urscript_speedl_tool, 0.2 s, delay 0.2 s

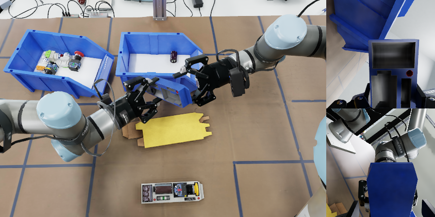R 41 541 322, -93 11 -36, -29 -82 49, 86. L -13 574 349, 76 12 64, -28 -83 48, 61. Camera 771, 0 90 44, 100 0 0

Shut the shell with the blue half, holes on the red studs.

speedl(in_tool([-0.001, 0.000, -0.003, 0.00, 0.01, 0.04]), a=5) # right
rq_move(122) # right
speedl(in_tool([0.000, 0.000, 0.000, 0.00, 0.00, 0.00]), a=5) # left
rq_move(134) # left
